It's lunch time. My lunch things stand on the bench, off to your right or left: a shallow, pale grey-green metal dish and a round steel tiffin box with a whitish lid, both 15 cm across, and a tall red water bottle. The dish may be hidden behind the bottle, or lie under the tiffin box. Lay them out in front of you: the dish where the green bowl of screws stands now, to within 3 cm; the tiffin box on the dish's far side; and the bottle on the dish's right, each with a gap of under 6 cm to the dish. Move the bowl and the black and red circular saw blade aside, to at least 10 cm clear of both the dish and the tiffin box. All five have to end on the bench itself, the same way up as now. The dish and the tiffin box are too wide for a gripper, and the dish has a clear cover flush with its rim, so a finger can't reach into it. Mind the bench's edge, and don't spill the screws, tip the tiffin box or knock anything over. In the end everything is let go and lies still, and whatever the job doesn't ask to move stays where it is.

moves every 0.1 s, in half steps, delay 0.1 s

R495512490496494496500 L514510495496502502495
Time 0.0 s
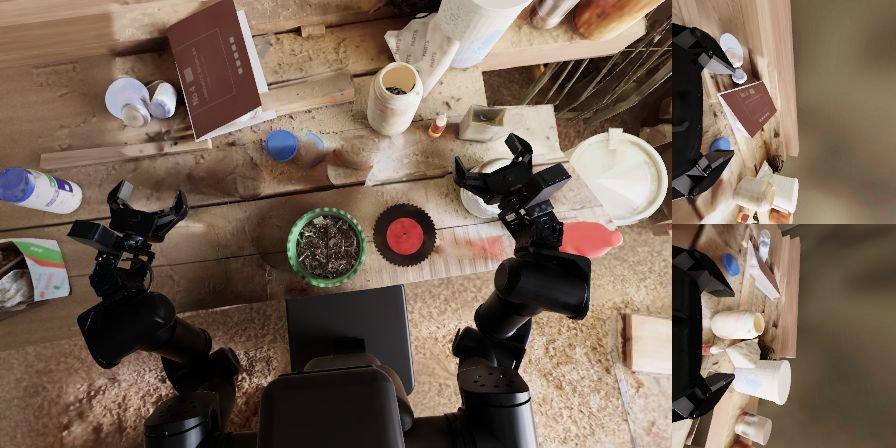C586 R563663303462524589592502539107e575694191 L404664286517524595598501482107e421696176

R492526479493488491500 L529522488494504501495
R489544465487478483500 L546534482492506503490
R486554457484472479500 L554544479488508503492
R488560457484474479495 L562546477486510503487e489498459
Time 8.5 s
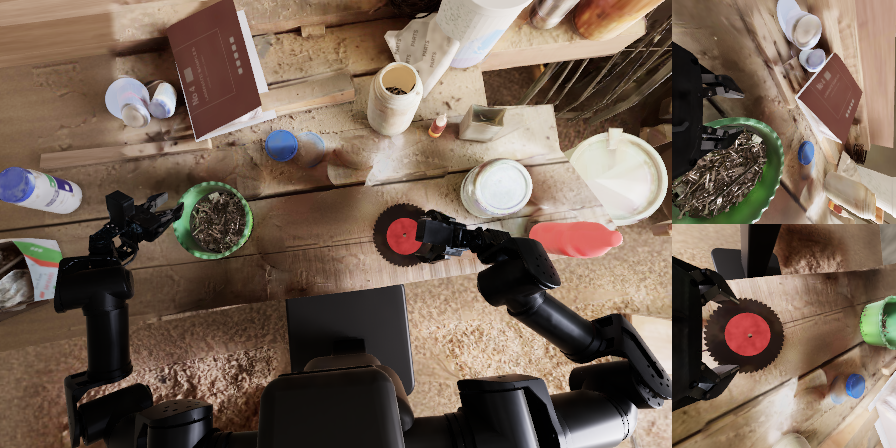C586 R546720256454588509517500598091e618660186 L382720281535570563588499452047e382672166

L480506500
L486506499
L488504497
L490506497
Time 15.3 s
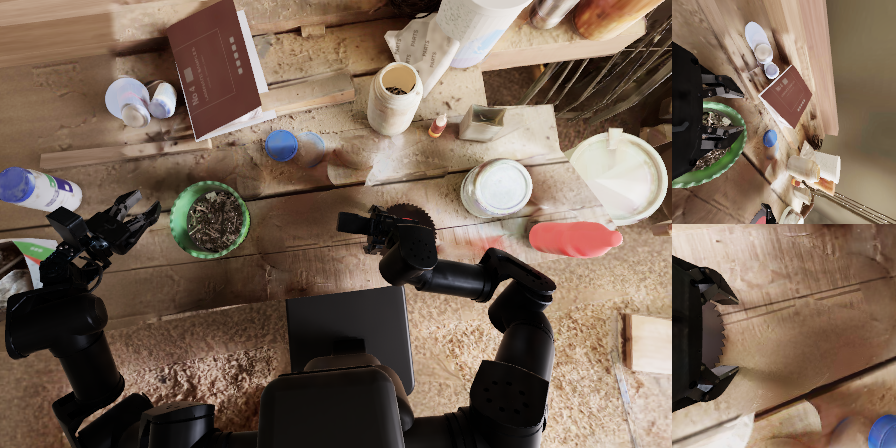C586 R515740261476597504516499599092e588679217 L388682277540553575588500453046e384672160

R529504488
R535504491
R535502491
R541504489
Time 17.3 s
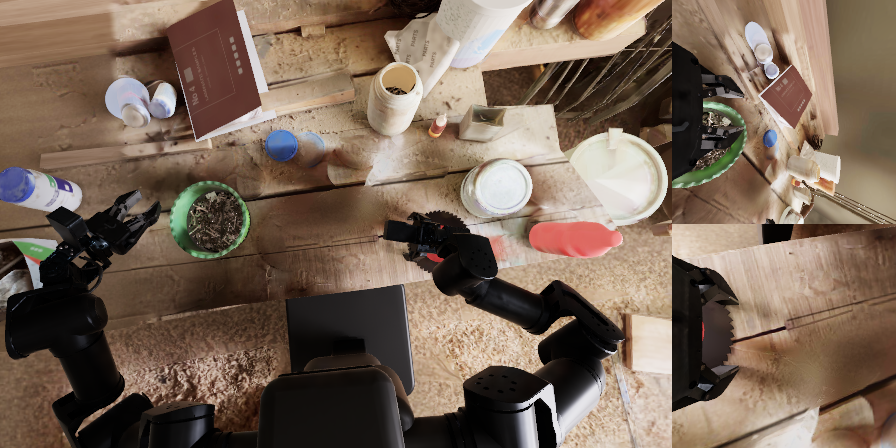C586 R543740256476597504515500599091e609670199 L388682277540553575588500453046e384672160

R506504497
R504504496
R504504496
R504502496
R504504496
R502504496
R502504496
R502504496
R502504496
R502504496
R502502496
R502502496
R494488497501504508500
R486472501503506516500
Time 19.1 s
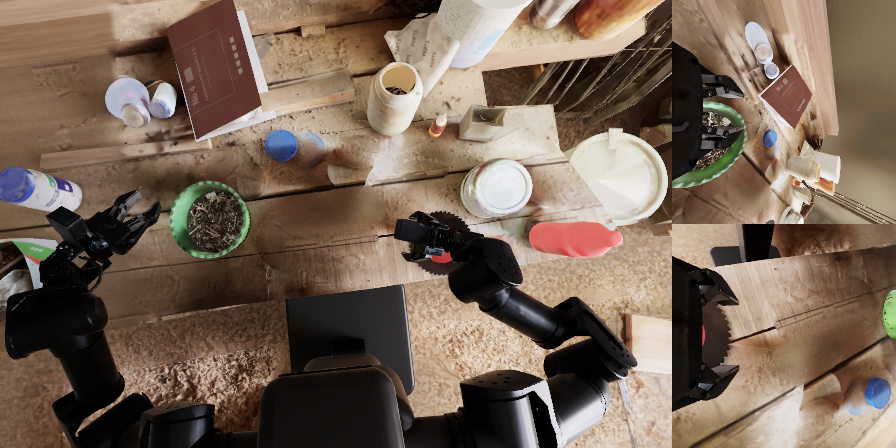C586 R540728257459590511524499597091e611669189 L388682277540553575588500453046e384672160

R549400496512524523506
R553400494510524523506
R554400497510526523508
R554400501512526523505
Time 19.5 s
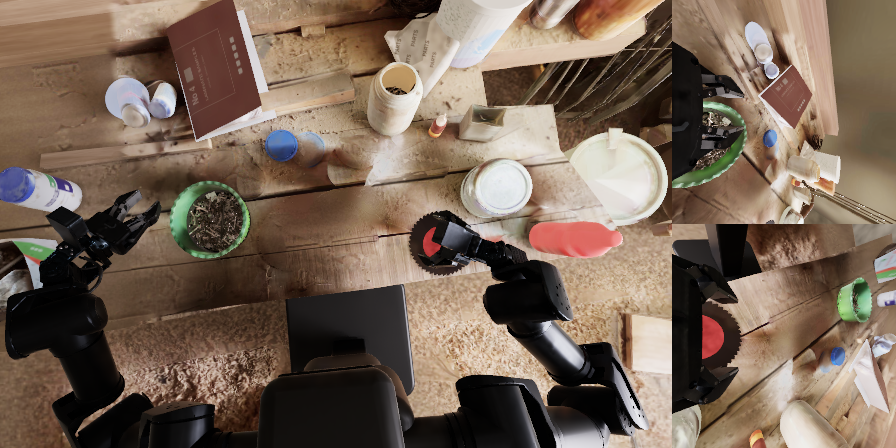C586 R550705257446580527542498591097e610669170 L388682277540553575588500453046e384672160

R554398501512526523506
R556396501512526521500
R564400502514526519505
R570402502516526519500
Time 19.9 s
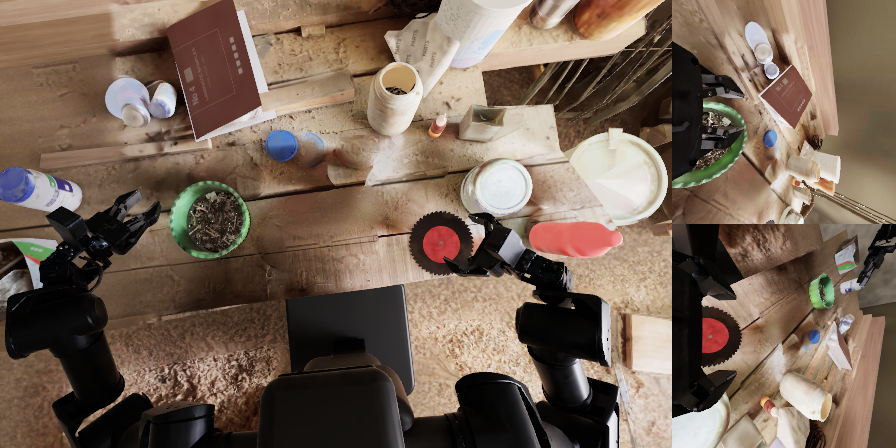C586 R561686256440568541556500583103e602673159 L388682277540553575588500453046e384672160

R578408499516528519500
R585414497517526515500e475518492
R593424494515526513500e483510492
R601434491513526511500
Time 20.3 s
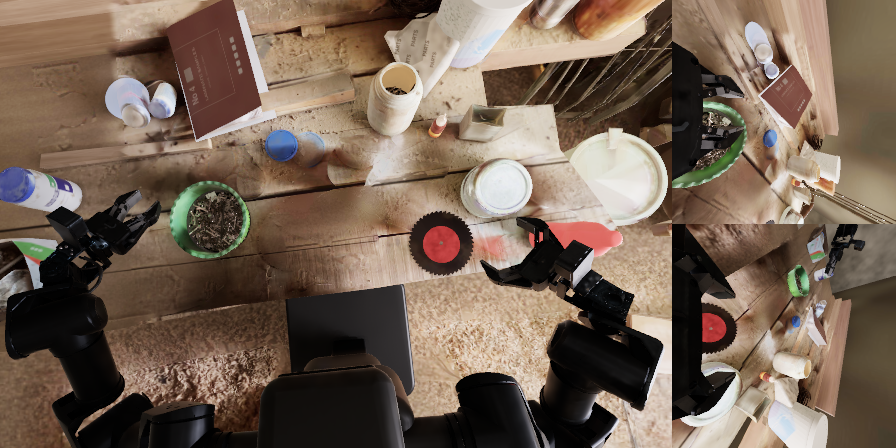C586 R574671255440558555568500573104e597677157 L388682277540553575588500453046e384672160

R591450490511522509500
R579462491509518507500
R571468492509516507500
R543480496508510505500
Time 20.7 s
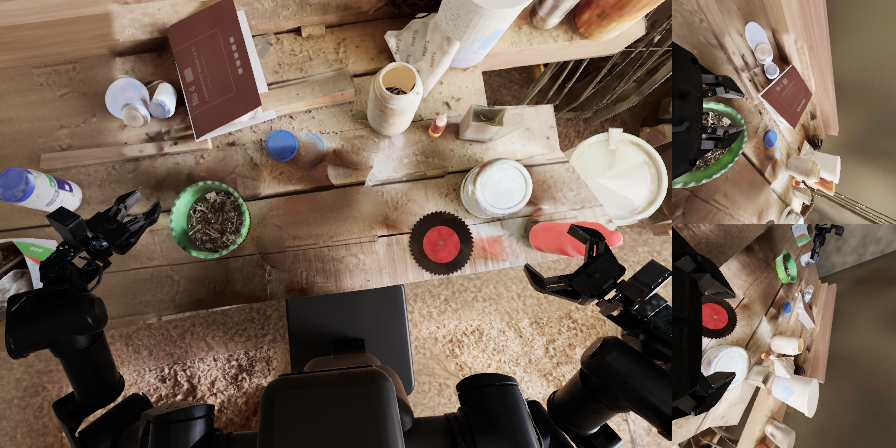C586 R593661253446550568578500562104e596678156 L388682277540553575588500453046e384672160

R545486496506508504500
R559486493506508504500e505492490
R575486492506512504500e509488489
R549492492504508500500
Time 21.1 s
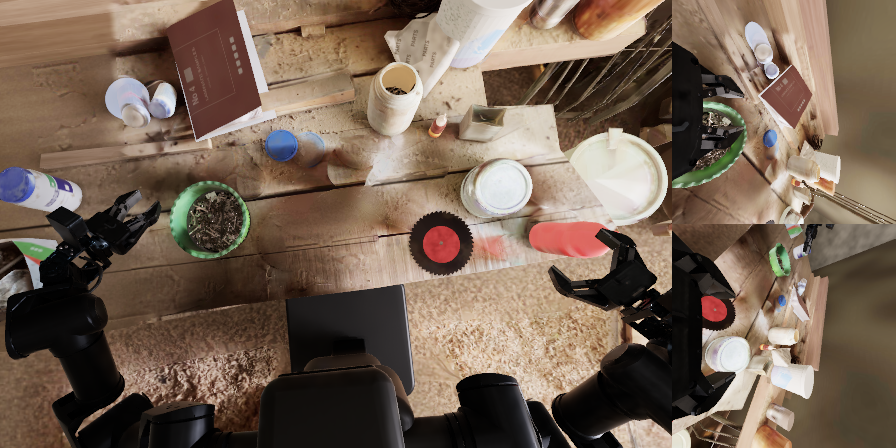C586 R604659252449545573582500557104e596678156 L388682277540553575588500453046e384672160

R549496494504506500500
R561498493504508502500
R577500493504512504500
R547498494504506502500
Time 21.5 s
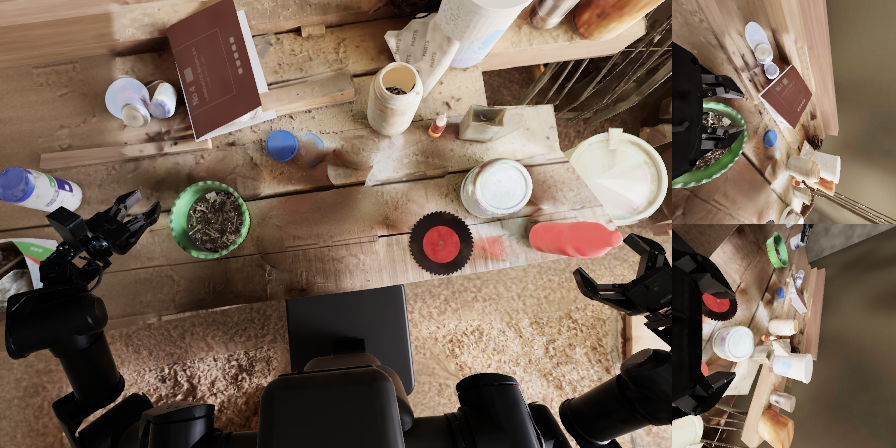C586 R614659251452543576585500553104e597676155 L388682277540553575588500453046e384672160

R547496494504506502500e511486491
R561496493504508500500e515482491
R571500490502510500500
R547500494502506502500
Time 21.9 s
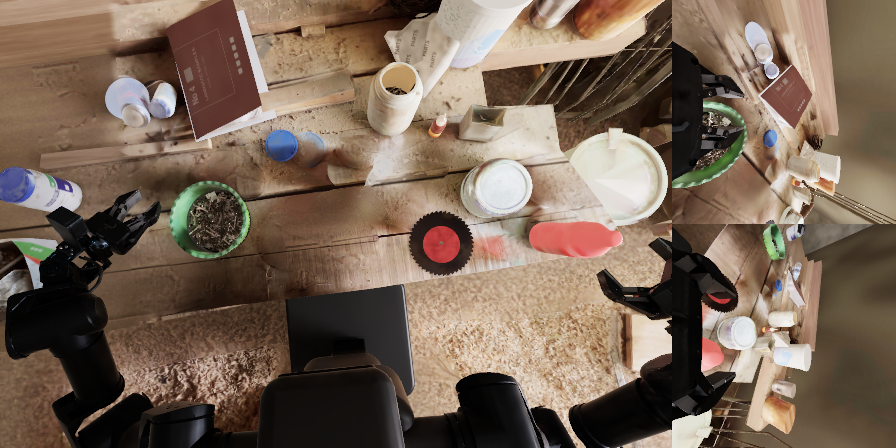C586 R627659249456541580588500548104e599674154 L388682277540553575588500453046e384672160

R537498495502504502500
R536496497504504500500
R536496497
R528496496504504500500e509486493
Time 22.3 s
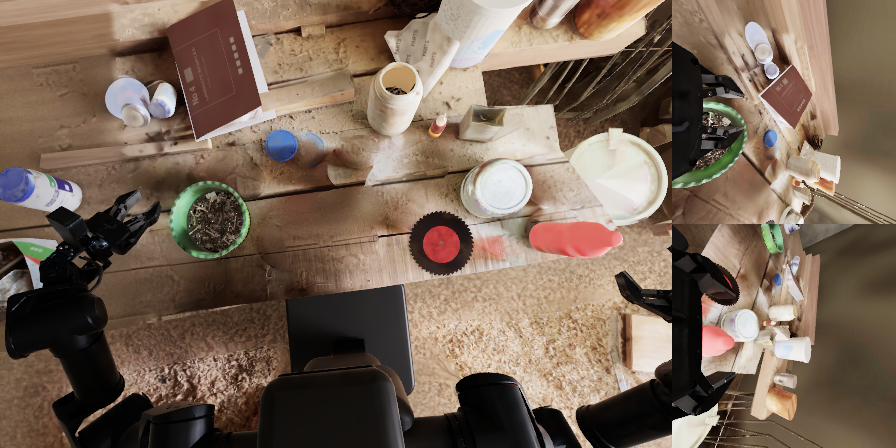C586 R633659249458540581589500546104e601673155 L388682277540553575588500453046e384672160

R522496498e509486491
R518500496
R516498497
R514498497502502500500
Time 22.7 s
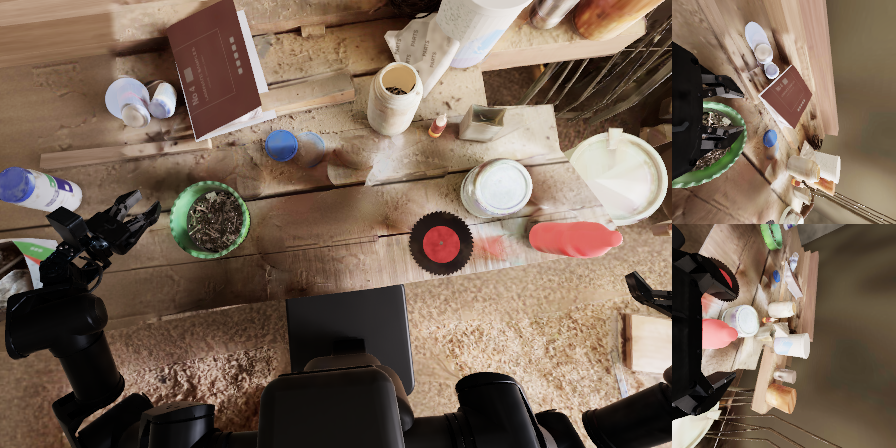C586 R638659248459538583589500545104e602671154 L388682277540553575588500453046e384672160

R516498497
R514498497
R510496499
R504496500
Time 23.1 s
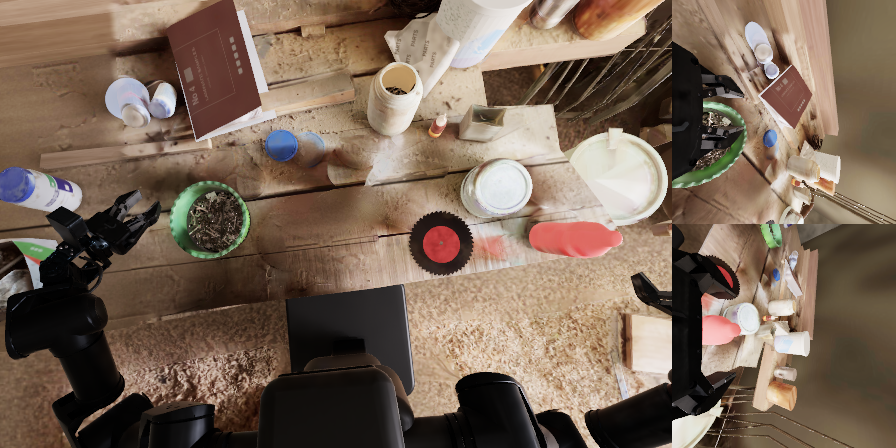C586 R640659248460538583590500544104e603671154 L388682277540553575588500453046e384672160

R500496500e503494492
R500496500e501494492
hold
hold
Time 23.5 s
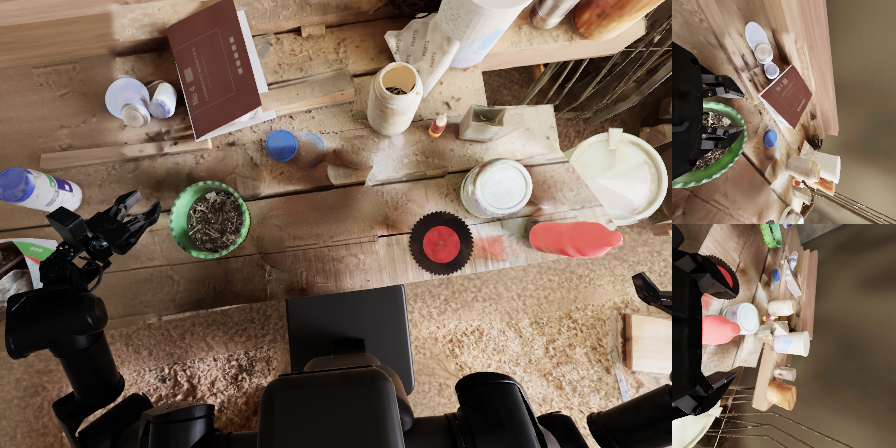C586 R640659248459538583590500544104e603670153 L388682277540553575588500453046e384672160

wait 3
R486518501
R472536500
R469558505
R477568512
